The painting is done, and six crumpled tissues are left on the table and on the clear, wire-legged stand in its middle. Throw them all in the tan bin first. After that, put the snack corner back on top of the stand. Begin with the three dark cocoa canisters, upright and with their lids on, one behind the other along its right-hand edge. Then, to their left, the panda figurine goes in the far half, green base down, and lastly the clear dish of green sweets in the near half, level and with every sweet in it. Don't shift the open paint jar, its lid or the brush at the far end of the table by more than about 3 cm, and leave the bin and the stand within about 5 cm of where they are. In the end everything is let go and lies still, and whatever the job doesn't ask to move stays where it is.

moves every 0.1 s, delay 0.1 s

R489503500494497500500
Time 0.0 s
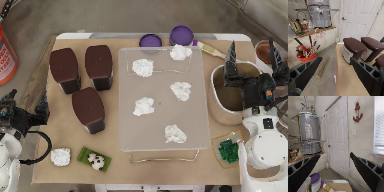C567 R560693370498488599600503502085e566719227 L419735353510546588600495492085e410709217

R478506499487495500500
R470501498486493499500
R469501498485492498500
R468502498484492498500
R468501499485492498500
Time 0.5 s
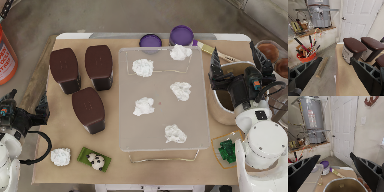C567 R548698368488516598599503512085e567719231 L419735353510546588600495492085e410709217

R468501499485492497500
R469502499485492497500
R469501499485492496500
R469503500484492496500
R469512497480492492500e578440558
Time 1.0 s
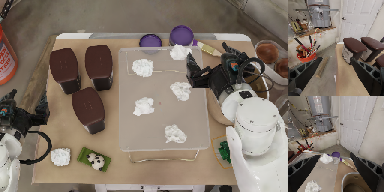C567 R532699367476540588597504525085e572714247 L419735353510546588600495492085e410709217

R466517495476490490500e561433564
R467520494474490488500e543430567
R469519495474491486500e526429566
R471516496476491486500e511431562
R473512498479491487500e499435554
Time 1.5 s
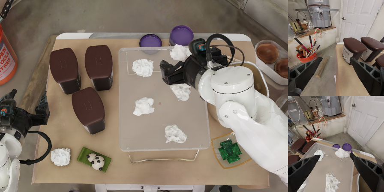C567 R514704364469568567592504539085e589692271 L419735353510546588600495492085e410709217

R488504503490496492500e498458530
R490503503493497494500
R485506499490496495500
R484502501492496495500
R492502502495498496500e494472513
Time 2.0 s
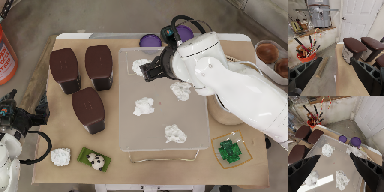C567 R505708363474584547588501547085e585672288 L419735353510546588600495492085e410709217

R493503501496498497500
R493503501496498497500
R493502500496498497500e493479509
R494501501497498497500e494477508
R495501501497498497500
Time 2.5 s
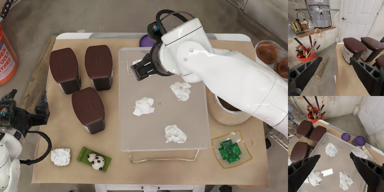C567 R500709363476589539586501551085e581661293 L419735353510546588600495492085e410709217

R494501500497498498500
R495501501497499498500
R498501501
hold
hold
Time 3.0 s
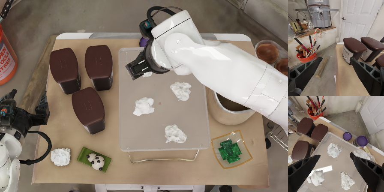C567 R498709363479591534585500553085e577654296 L419735353510546588600495492085e410709217

hold
hold
R499502500500493500487
R498505501500486500487
R506507505501485498493
R506508505501484498500
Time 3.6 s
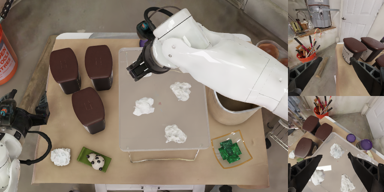C567 R496710362473591531576501565073e577646296 L419735353510546588600495492085e410709217

R504508503500483499500
R502508503500483499500
R500509503500483500500e491484502
R499508503500483500500e487480502
R503510505501484498500
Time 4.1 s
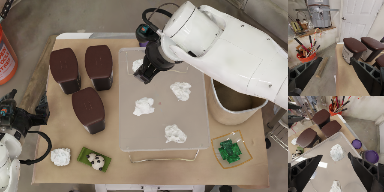C567 R495715363463591520550501586072e575639296 L419735353510546588600495492085e410709217

R500513505501484499500
R497518504500488499500
R495521505500494499500
R497515502500498499460
R500505501500500500460
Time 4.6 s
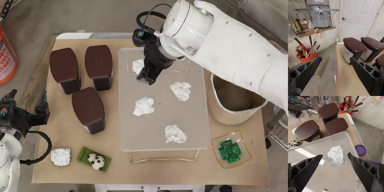C567 R493722365461591513531500595065e568638298 L419735353510546588600495492085e410709217

R500500501500500500470
R500500501500500500487
R500501500500500500487
R500501500500500500487
R504489499500502500490
R508476499500504500490
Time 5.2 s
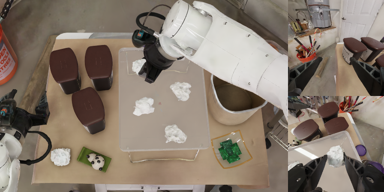C567 R494722365462592512532500595041e568638298 L419735353510546588600495492085e410709217

R515467498500507500490
R520467496500510499490
R521470496500511499490
R517472495500509499490e513477488
R509484496500505500490e505482492
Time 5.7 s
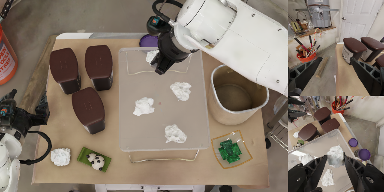C567 R503707364465592518547501588041e576632294 L419735353510546588600495492085e410709217

R504495499
R501502499
hold
hold
R509502502e504499498
R531506505502501500490e516498491
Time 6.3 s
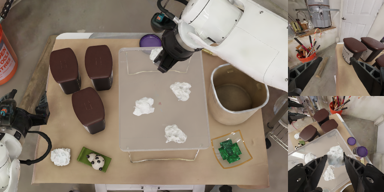C567 R505705363466592519549500587041e579628291 L419735353510546588600495492085e410709217

R561513508505504500490e532497481
R580521501504504501490e542498472
R586527489503504502490e545501466
R580530477502504504490e544504462
R564530468500502506490e537507463
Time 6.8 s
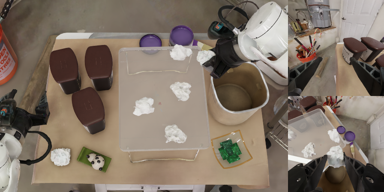C567 R539714364464589528554496584041e595627281 L419735353510546588600495492085e410709217

R544526468499501506490e528508469
R524516478499501504490e516506481
R507506490e506502492
hold
hold
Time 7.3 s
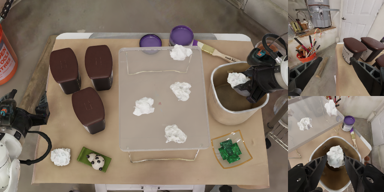C567 R556723355458587528556500583041e607630269 L419735353510546588600495492085e410709217

hold
hold
R500494500500500500540
R500488500500500500540
R500491500500500500533
R500497500500500500514
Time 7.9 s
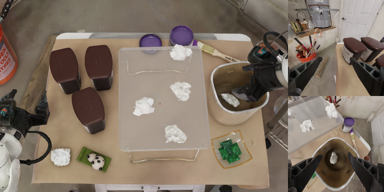C567 R555720355458587528555500583077e607629269 L419735353510546588600495492085e410709217

hold
hold
hold
hold
hold
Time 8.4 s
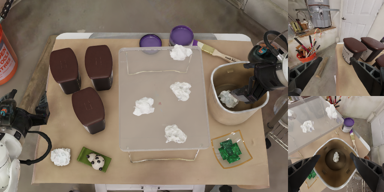C567 R555720355458587528555500583085e607629269 L419735353510546588600495492085e410709217

R497499502e499499501
R488494506502501501500e497498503
R475489511504503503500e495496506
R464484513504504504500e492494509
R456481514504504504500e488492512
R449480512504505504500e486491514
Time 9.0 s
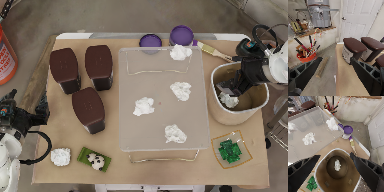C567 R544714359456583534560499580085e604627271 L419735353510546588600495492085e410709217

R446481506502506503500e484491514
R444484499500505502500e483490515
R445488491499505501500e481490515
R449493483497505500500e481490514
R453497476495504498500e480491513
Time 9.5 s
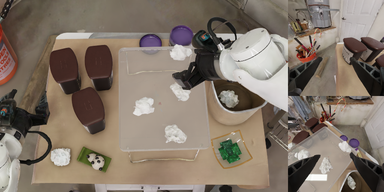C567 R517706359457581540570501571085e595622278 L419735353510546588600495492085e410709217

R459500472495503496500e480491513
R465503467494502495500e481492511
R472506465494501494500e482494510
R478505467495500493500e484495508
R485506470495500494500e486496507
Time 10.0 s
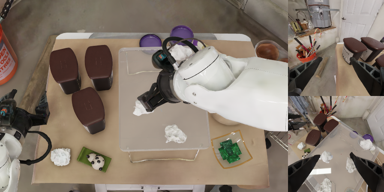C567 R501707343467588534575502567085e586618283 L419735353510546588600495492085e410709217

R489505477496499496500e490497505
R494503487498499497500e494498503
R497500495e497499501
hold
hold
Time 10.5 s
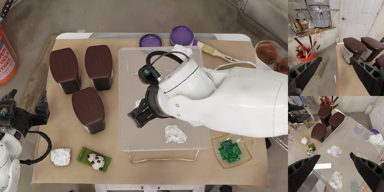C567 R497709335472591530574500567085e582617285 L419735353510546588600495492085e410709217

hold
hold
R500502500500494500479
R499504501500488500479
R500505503500486500489
R500505504500484500500
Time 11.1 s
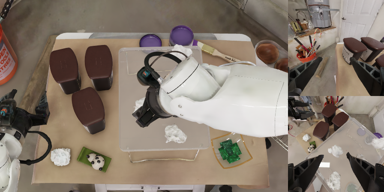C567 R497710334469591527565499576065e583618285 L419735353510546588600495492085e410709217

R501505504499484500500
R501505504499485501500e497499501
R501505505500484501500e494495501
R503506505500484499500
R502506505500485499500
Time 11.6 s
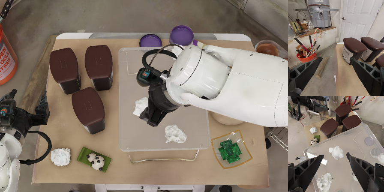C567 R496712335462591515537500593065e583620286 L419735353510546588600495492085e410709217

R501506504500484500500
R501507503500484500500
R501507504500484500500
R501507504500484500500
R501508505500484499500
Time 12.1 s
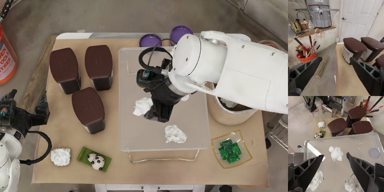C567 R496715336459591503506500600065e578621289 L419735353510546588600495492085e410709217

R500510504500484499500
R499511504500484500500
R497516502500490500500
R495520502500495500500
R497513500499498500463
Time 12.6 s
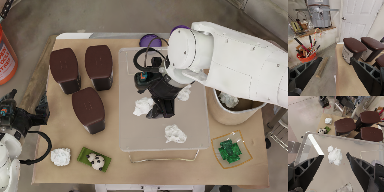C567 R494720337460591493480499598065e572623293 L419735353510546588600495492085e410709217

R501505500499500499463
R501501501500500500478
R501501501500500500495
R501501501500500500495
R501501501500500500495
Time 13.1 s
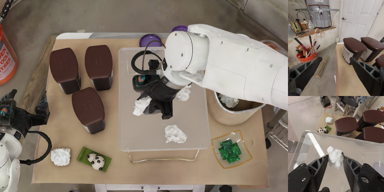C567 R493722337460591491479500598033e571624293 L419735353510546588600495492085e410709217

R505489501500502500505
R509476502500504499500
R515468504500508500500
R520467504500511500500
R521470505501511500500
R518473504501509500500
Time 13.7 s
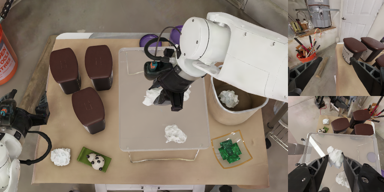C567 R501710339460592497493500600033e577619289 L419735353510546588600495492085e410709217

R510485502500505500500
R503495500
hold
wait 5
R513503507500505500500e506501497
R550513523501518500500e521504489
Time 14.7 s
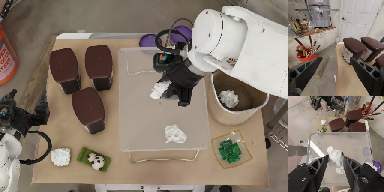C567 R505705340460592500500500600033e582616284 L419735353510546588600495492085e410709217

R593525535501532499500e536509480
R618536528499538498500e542513474
R611537513498534498500e537514474
R576527502498523498500e524511482
R531511500499509499500e509505493
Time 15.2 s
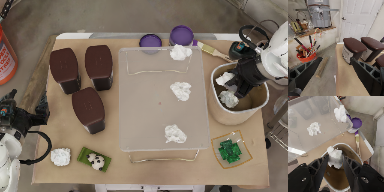C567 R551719353467592519551500586032e598621275 L419735353510546588600495492085e410709217

R505501501
R500499502
hold
hold
hold
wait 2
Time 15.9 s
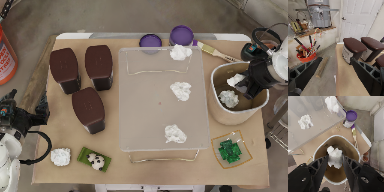C567 R556720353468593520555500583032e600622274 L419735353510546588600495492085e410709217

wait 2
R500494500500500500540
R500488500500500500540
R500490500500500500540
R500497499500500500520
R500500499500500500508
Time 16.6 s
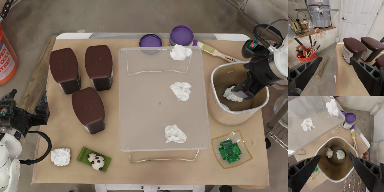C567 R555717354468593520555500584081e600621273 L419735353510546588600495492085e410709217

hold
hold
hold
R500500501500501499500e498498502
R498500506498504498500e489495509
R493498513496506498500e477491518
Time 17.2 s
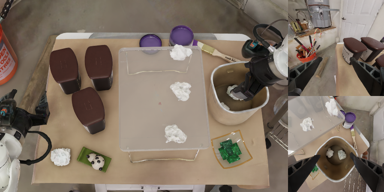C567 R555717354469593520556501583085e598620274 L419735353510546588600495492085e410709217

R489496522496508496500e467488525
R484495526496509495500e458488528
R475492530497509495500e450489528
R468490531499509496500e446492525
R460489530500507497500e445495521
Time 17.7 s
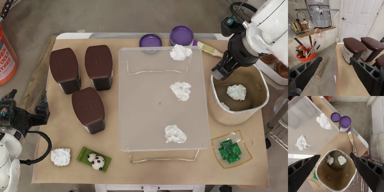C567 R544714365477596518568503573085e578615285 L419735353510546588600495492085e410709217

R458490526500506497500e448499517
R458490521501504498500e454501512
R464492515502502499500e465501507
R478496509e479501504
R493499504e492501502
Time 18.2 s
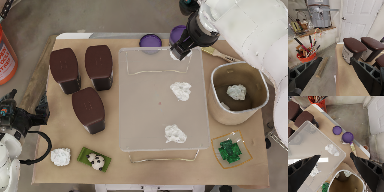C567 R523709374481596520574501568085e556614291 L419735353510546588600495492085e410709217

hold
hold
hold
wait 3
R499501499500494500472
R498502499500488500472
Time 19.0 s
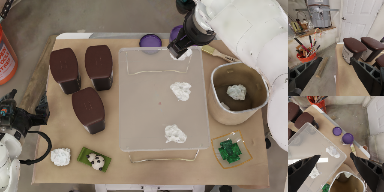C567 R522709375481596520573500569079e554614292 L419735353510546588600495492085e410709217

R499503500500485500484
R499503501500483500500
R499503501500482500500
R499503501501483500500
R499503501501483499500
